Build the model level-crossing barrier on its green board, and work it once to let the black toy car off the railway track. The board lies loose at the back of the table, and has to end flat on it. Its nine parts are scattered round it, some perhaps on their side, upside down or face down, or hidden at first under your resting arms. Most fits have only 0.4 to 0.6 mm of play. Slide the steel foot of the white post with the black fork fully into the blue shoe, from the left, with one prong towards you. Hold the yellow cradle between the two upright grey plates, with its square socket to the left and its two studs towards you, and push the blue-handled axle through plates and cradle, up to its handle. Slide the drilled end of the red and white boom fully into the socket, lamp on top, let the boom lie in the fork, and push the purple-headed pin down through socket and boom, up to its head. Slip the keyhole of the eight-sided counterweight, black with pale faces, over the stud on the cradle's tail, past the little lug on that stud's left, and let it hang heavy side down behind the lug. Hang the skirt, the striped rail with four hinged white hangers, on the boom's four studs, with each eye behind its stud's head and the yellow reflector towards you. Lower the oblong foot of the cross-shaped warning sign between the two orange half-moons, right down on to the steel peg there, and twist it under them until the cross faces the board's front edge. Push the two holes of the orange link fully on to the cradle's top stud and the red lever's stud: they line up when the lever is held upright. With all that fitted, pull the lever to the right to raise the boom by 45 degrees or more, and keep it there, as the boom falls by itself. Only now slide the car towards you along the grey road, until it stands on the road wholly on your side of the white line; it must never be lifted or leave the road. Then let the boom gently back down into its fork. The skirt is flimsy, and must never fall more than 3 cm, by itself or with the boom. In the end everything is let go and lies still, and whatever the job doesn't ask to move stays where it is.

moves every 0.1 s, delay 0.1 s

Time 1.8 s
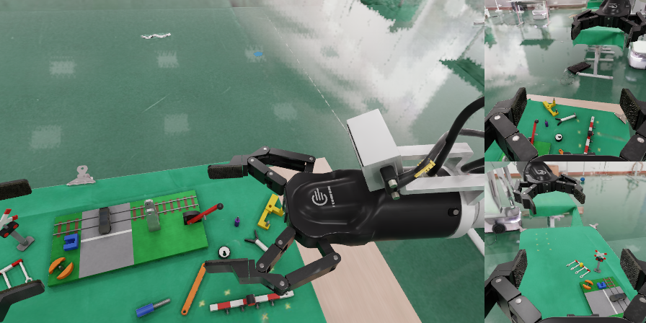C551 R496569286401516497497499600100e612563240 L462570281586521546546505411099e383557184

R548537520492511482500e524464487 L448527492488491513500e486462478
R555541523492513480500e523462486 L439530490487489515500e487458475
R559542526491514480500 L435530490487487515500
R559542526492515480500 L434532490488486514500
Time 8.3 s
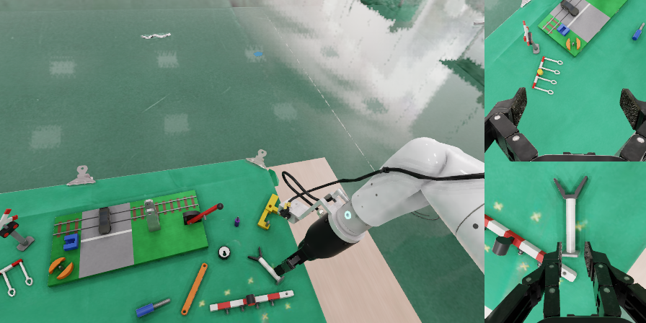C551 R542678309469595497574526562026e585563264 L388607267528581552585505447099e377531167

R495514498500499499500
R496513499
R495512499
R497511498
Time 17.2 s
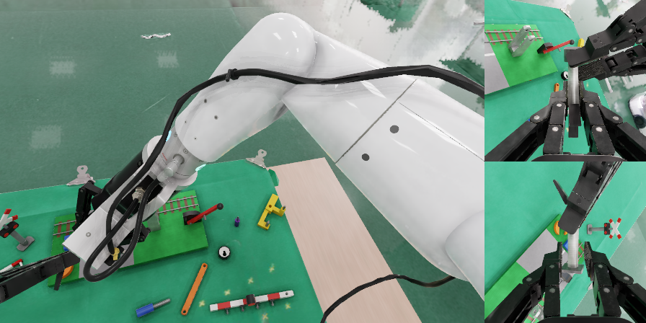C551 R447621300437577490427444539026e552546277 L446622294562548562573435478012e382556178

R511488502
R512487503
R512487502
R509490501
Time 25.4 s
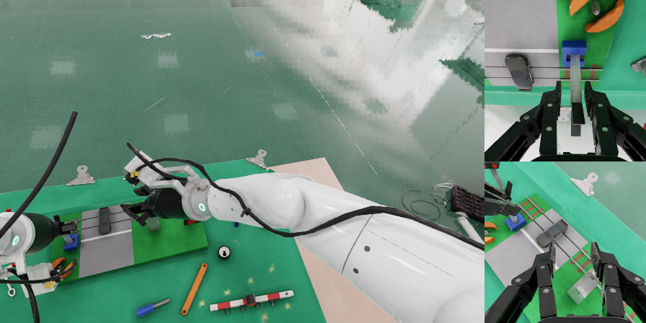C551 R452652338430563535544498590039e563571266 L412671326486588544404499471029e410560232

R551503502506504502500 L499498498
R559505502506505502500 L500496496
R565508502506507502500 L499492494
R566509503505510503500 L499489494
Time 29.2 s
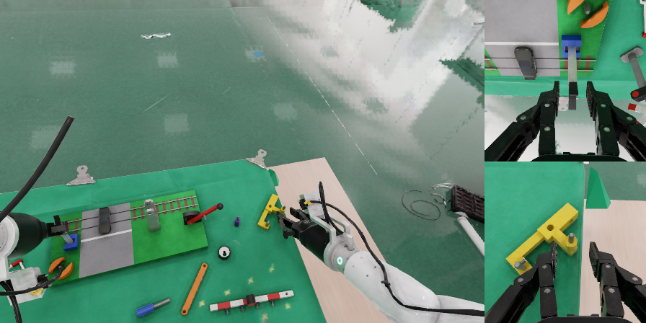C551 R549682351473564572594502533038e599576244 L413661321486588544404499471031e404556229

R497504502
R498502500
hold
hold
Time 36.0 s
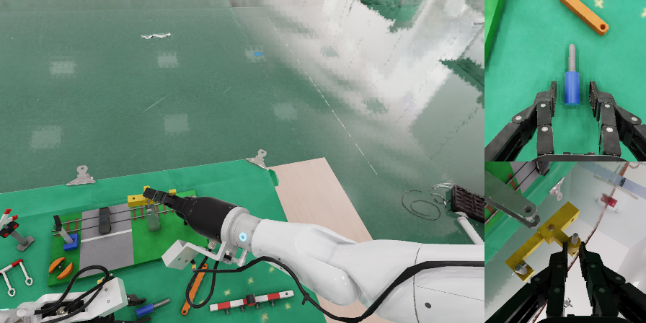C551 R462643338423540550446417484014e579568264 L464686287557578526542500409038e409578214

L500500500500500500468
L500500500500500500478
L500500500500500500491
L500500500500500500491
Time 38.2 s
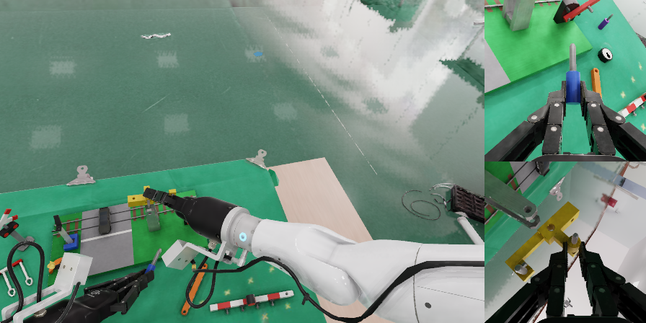C551 R462643338423540550446417484014e579568264 L467668303554553566582450473016e408588186

L505483528493467470490
L504488523494472474490
L502491520495477479490
L500496515497486487490
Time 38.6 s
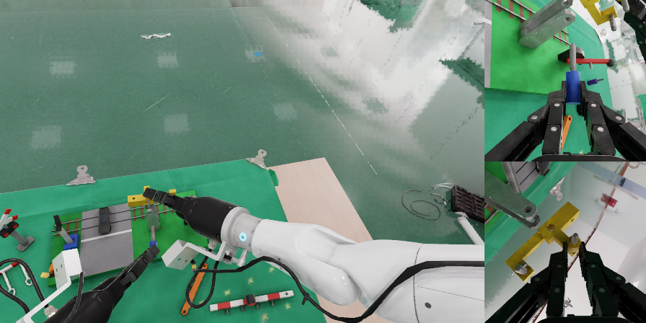C551 R462643338423540550446417484014e579568264 L467662314540542582560421511016e417594180

L499497514500494494490
L498500511500498498490
L500499508e499499508
L501498505
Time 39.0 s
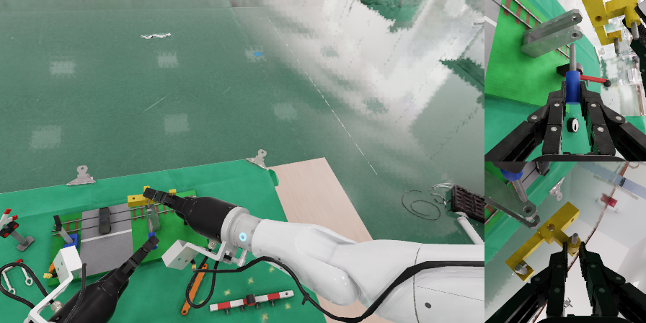C551 R462643338423540550446417484014e579568264 L467662319535540584553417517016e421596181

L498500501
hold
hold
hold
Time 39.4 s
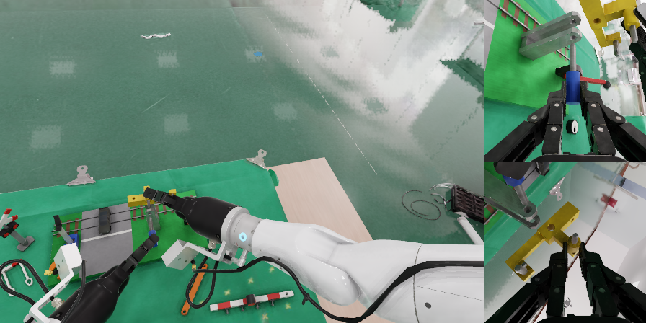C551 R462643338423540550446417484014e579568264 L466662319535540584553417518016e420596182

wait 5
R500503499
R500505498
R501507498499500499490
R501508498
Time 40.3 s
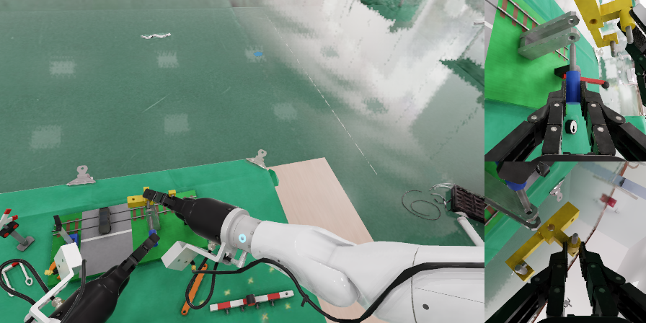C551 R462643338423540550447417483014e579568264 L467661319536540584552417517016e420596182

R501506499
R501504500
R501503500
R501503500
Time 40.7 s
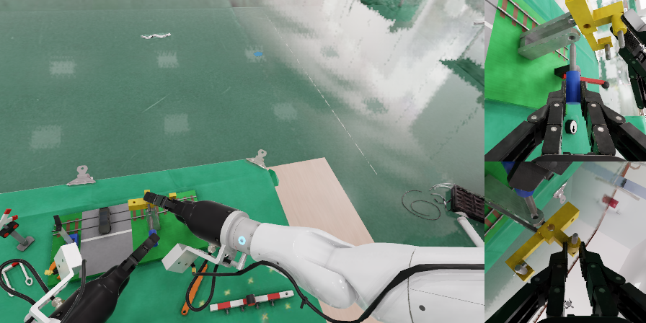C551 R462646338423541550446417484014e578569264 L467661319536540584552417517016e420596182

R500502500
R500504500
R500505500
R501506500
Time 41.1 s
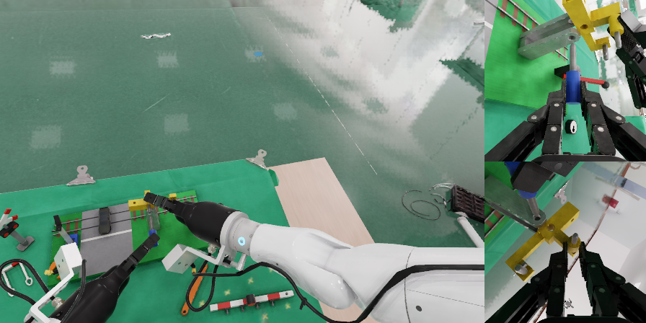C551 R462647338423541550446417484014e577569264 L467661319536540584552417517016e420596182

R501504499
R501502499
R500502499
R500502500
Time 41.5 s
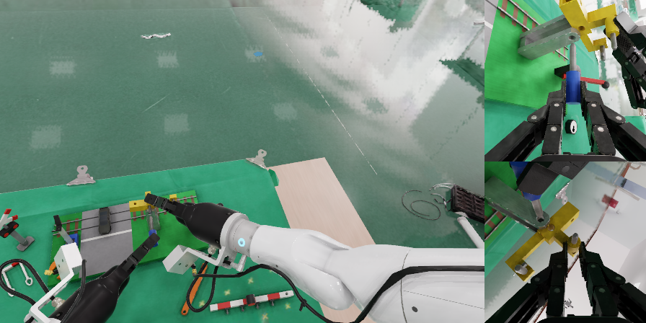C551 R462648338423540550446417484014e577569264 L467661319536540584552417517016e420596182

hold
hold
hold
R501504500
R501507500
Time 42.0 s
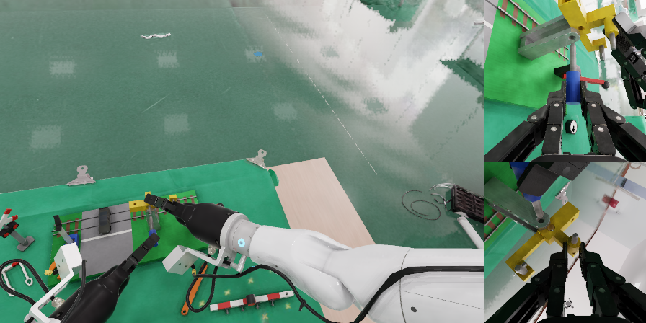C551 R462648338423541550446417484014e576570264 L467661319536540584552417517016e420596182

R500508499
R499507499
R499504499
R499502499
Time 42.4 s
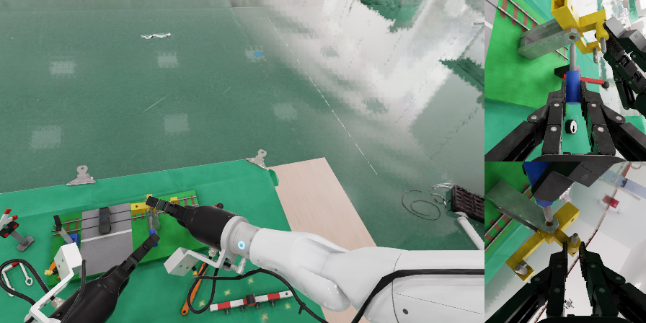C551 R462651338424541550446417484014e575571264 L467661319536540584552417517016e420596182

hold
hold
L500500502499500499490
L499500503
L497499505499501500490
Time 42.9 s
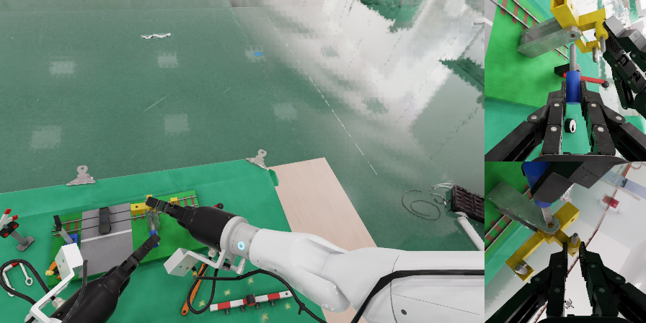C551 R462651338424541550446417484014e574571264 L467661320536540584551416518016e420596182

L497501503
L497500503
L499501502
L500500503
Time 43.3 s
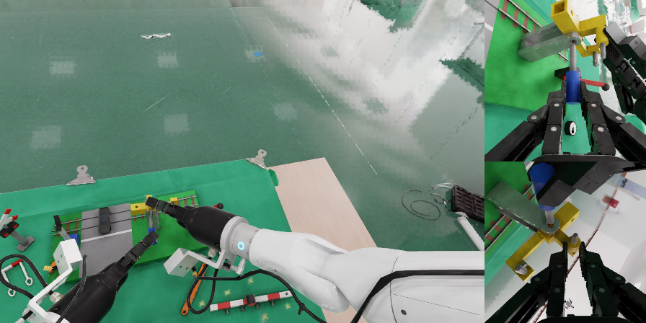C551 R462651338424541550446417484014e574571264 L466661321536541584551416519016e418595184

L500500504
L501500503
L501500503e497498505
L499499505e496497506
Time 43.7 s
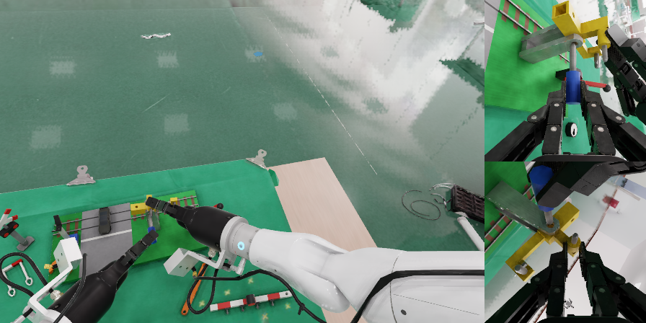C551 R462651338424541550446417484014e574571264 L466662321536541583552416519016e418595185

L497500505
L496500505
L495499504
L495498504
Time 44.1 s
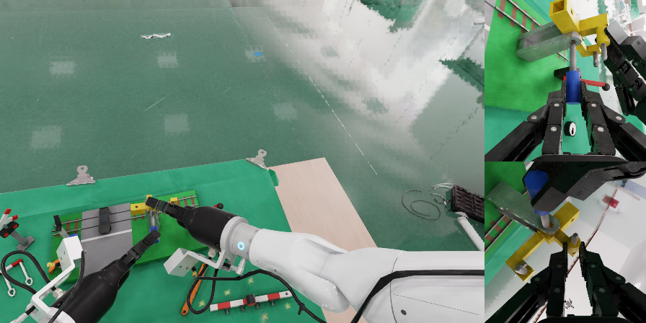C551 R462651338424541550446417484014e574571264 L467662322538541583551416519016e418594187

L495498504
L495498504
L495498504
L495498504
L495498504
L495498504
L495498504
L495498504
L495498504
L495498504
L497499503
L498499502
L499500501
L500500500500500500490
L500500498
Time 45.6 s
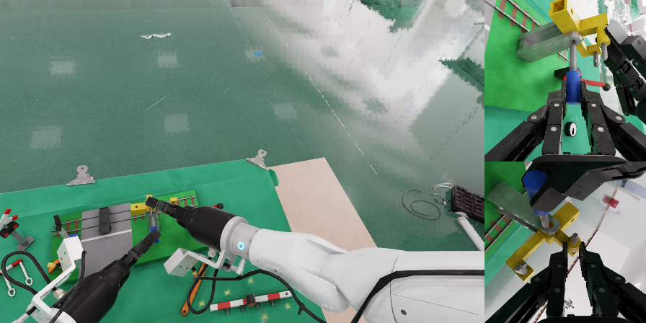C551 R462651338424541550446417484014e574571264 L467662322537541583551416519016e418594186

L501499495
L501499496
L502501497
L502501498
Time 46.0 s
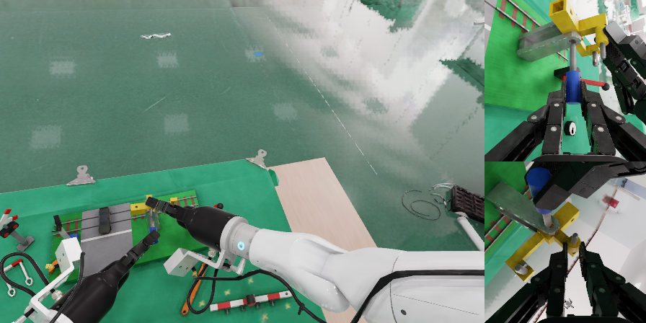C551 R462651338424541550446417484014e574571264 L466662321537541583551416518016e417594186

L502501498
L502501498
L501501499
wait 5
L499500500
L498499500
L498499500
L498498500
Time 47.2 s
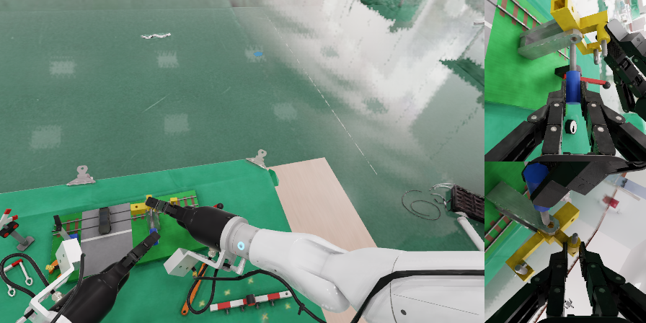C551 R462651338424541550446417484014e574571264 L466662321537541583552416519016e417594186

L499498501
L499498502
L499498503
L499499503
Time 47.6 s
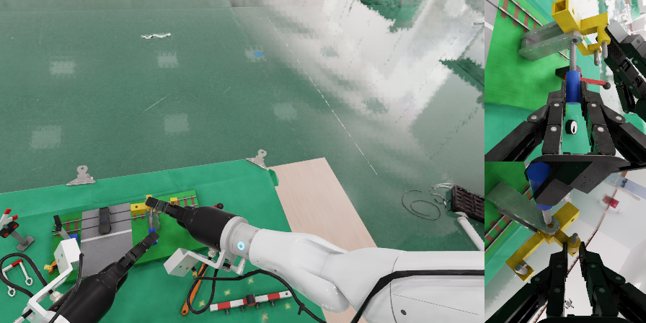C551 R462651338424541550446417484014e574571264 L466662321537541583552416519016e417594186

L500500502
L500499503
L501498504
L500499505
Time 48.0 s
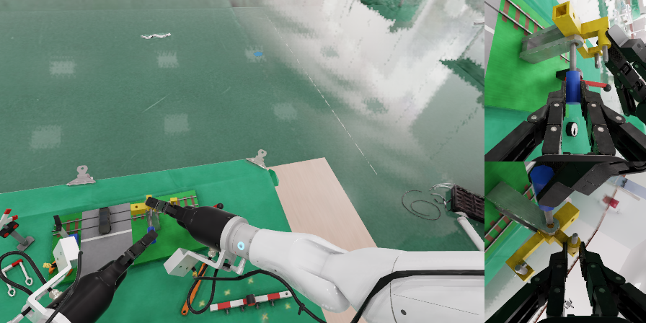C551 R462651338424541550446417484014e574571264 L465662321537542583552417519016e417594186

L499499506
L498499505
L497498505
L496498504
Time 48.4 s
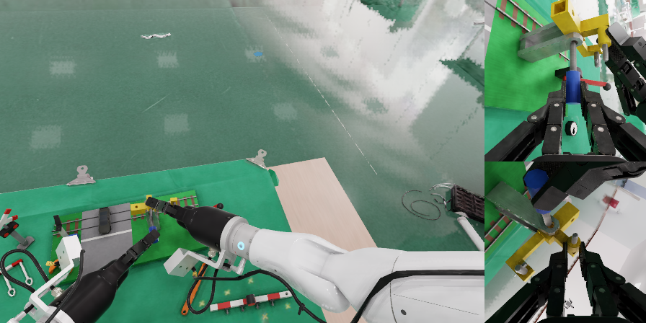C551 R462651338424541550446417484014e574571264 L466662322538542582552416518016e417594187

L496497504
L496497504
L498498503
L498499502
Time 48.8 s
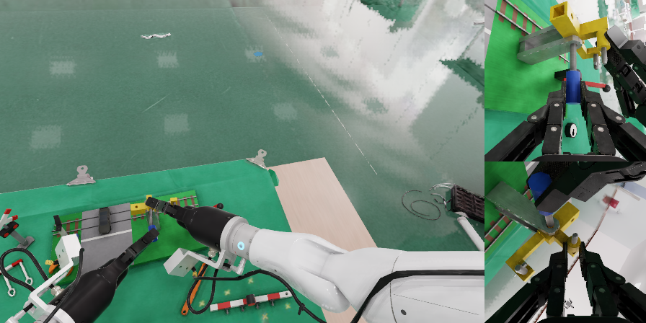C551 R462651338424541550446417484014e574571264 L466662323538541583552416518016e417594188

L498499502
L498499501
L498499501
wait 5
R501500501499501500490 L499500502
R501500501498502500490 L498500502499501501490
R501500501 L498500503e489492509
R500499500 L498500502499502502490
R499500500 L499500502498502500490
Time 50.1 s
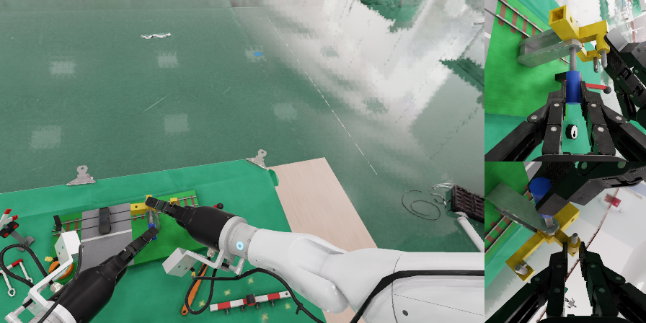C551 R462651338424541550446417486014e575571264 L465662324538542582552417519016e415592190

L500501501498503501490
R499501500
R500501500 L501501500
R501500500 L501501500
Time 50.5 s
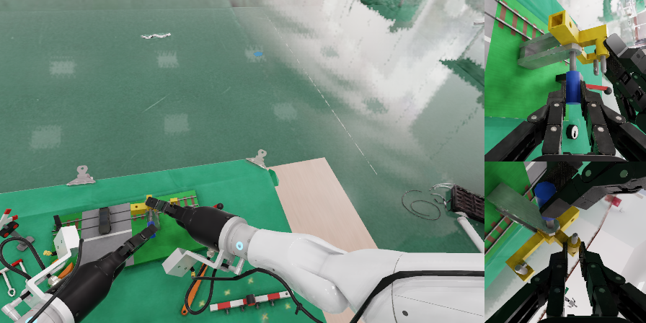C551 R462651338424541551446417486014e575571263 L465661325539544581553418519016e411589193

L501501501
L501501501
R499500500 L501501502
hold
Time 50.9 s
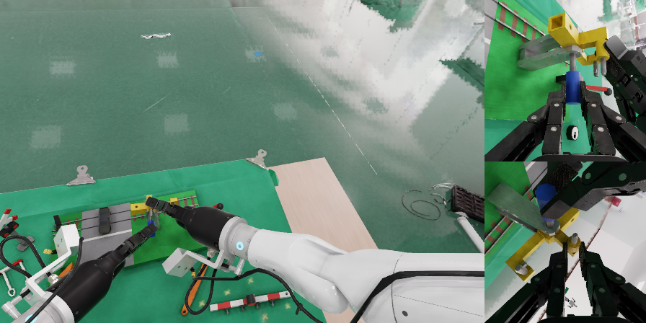C551 R462651338424541551446417486014e575571263 L464661325539544581553418519016e411589194

L502501500e504503498
L502501499e503503498
L502501498
L502501498
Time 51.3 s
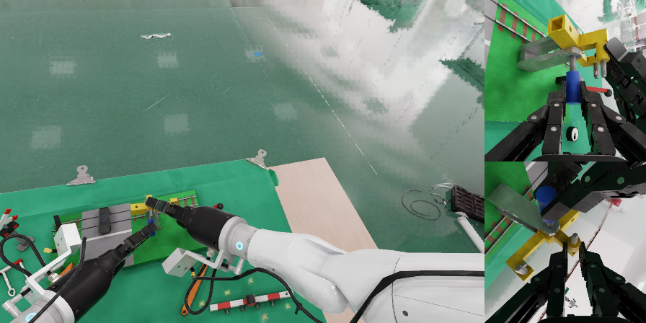C551 R462651338424542551446417487014e575571263 L464661326539544581553418519016e412590194

L502501498
L502501499
L502501499
L502501499
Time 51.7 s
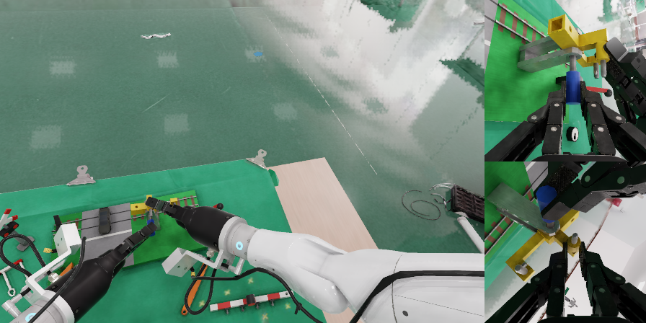C551 R462651338424542551446417487014e575571263 L464661326539544581553418519016e412590194

L502501499
L502501499
L502501499
L501501499
R500499500500500500514 L501501501500499501490
L500501504
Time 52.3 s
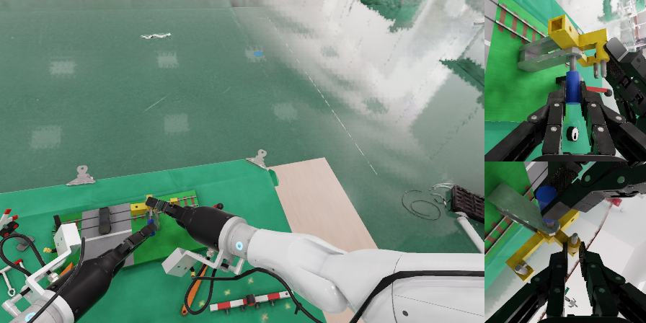C551 R462651338424542551445417487014e575571263 L464662326539544581554418519016e412590194

L499501505501499502490
R503499503500501500494 L499501506
R503499503500501500491 L499501506501498501490
R502499503500500500493 L499501506
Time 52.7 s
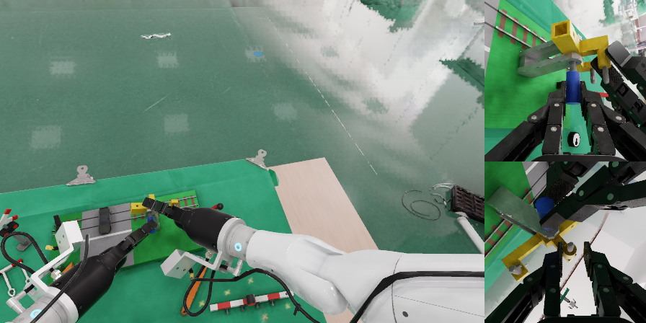C551 R462652337424542550445417487022e575571263 L464662328537544582555419519016e413590195

R501499502 L499501506
R500498501 L499500506
L499500505
L499501505
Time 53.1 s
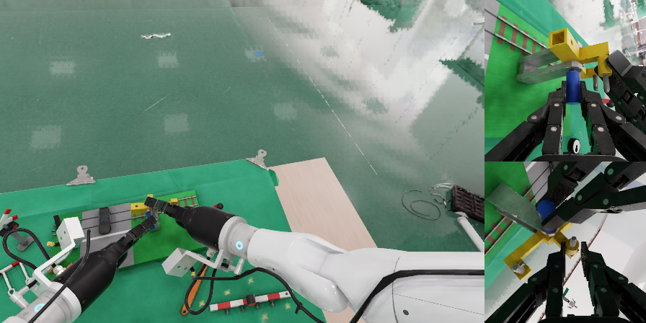C551 R462651337424542550445417486018e575571264 L463662330536544582555419520016e415591196

L499501504
hold
hold
hold
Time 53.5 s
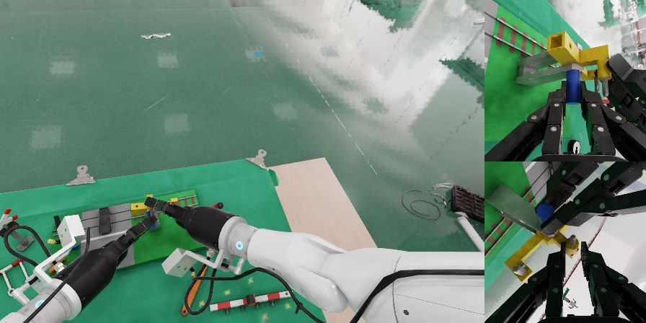C551 R462651337424542550446417487018e575571264 L463662331536544582555419519016e415591197

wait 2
R500500501500500500488 L499500501500499501514
R500500501500500500488 L499500501500499501512
R499499500500500500492 L499500500500500501509
R499499500500500501492
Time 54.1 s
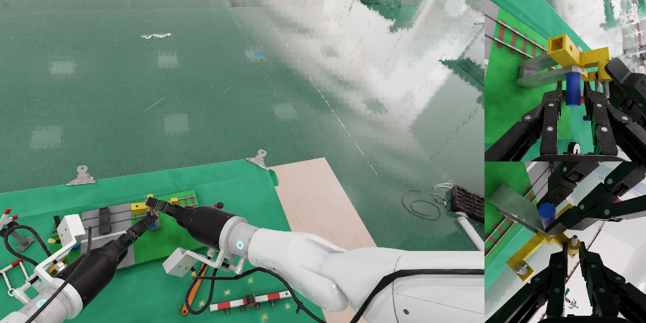C551 R462651338424542550445417487014e575571264 L463662332535544582555419520025e415591197

R499500500500501501492
hold
hold
hold
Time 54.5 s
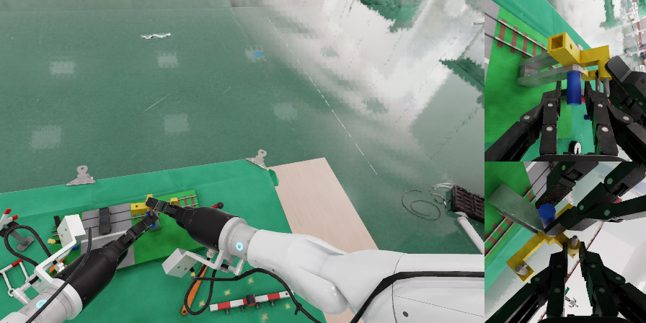C551 R462651338424542551446417487014e575571263 L463662331535545582555419520026e415590197

hold
L499498498
L498496495
L495495490
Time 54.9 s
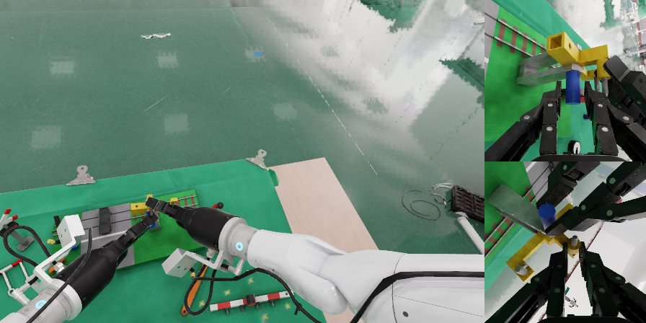C551 R462651338424542551446417487014e575571263 L463661331536544582555419520026e414590197

L494495487
L492495482
L491492480500500499500
L493495478504505509500
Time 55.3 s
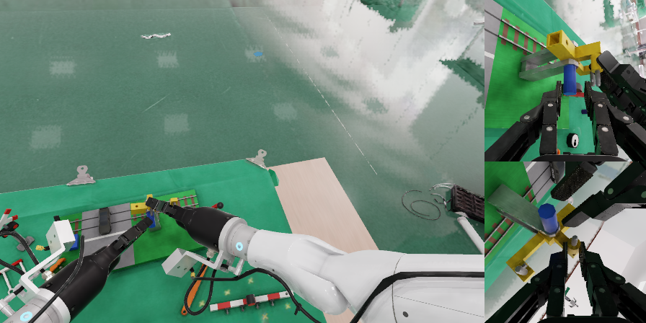C551 R462651338425542551446417487014e575572263 L461658326536544582555419519026e409587193

L496496479508510520500
L505500478512516531500
L511506476515520538500
L521512474517523540500
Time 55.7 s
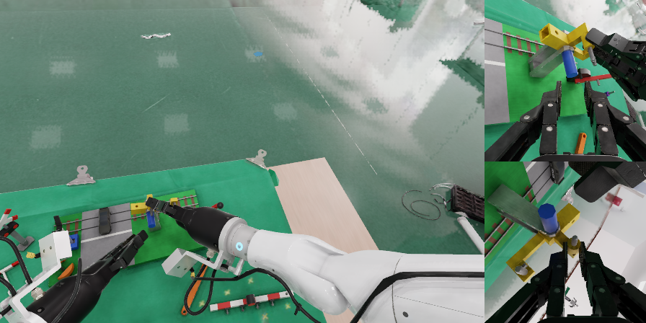C551 R462651338425542551446417487014e575572263 L461657317535545582581441498026e404585186

L525515475517524539500
L532517474517524538500
L537516474517525538500
L541517472517526538500
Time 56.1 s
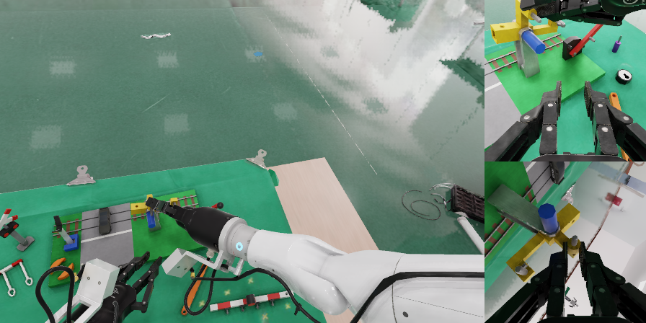C551 R462651338425542551446417487014e575572263 L471663307538545581591499458026e406587183

L541517472517525536500
L542517472516525535500
L543517471516525535500
L544514474517526535500
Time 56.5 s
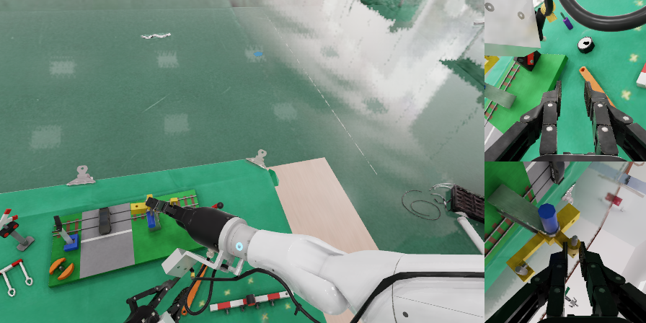C551 R462651338425542551446417487014e575572263 L486670297542547578555555437026e410590183

L548514473518528535500
L547510480518529534500
L545509486518528533500
L544508493516528531500
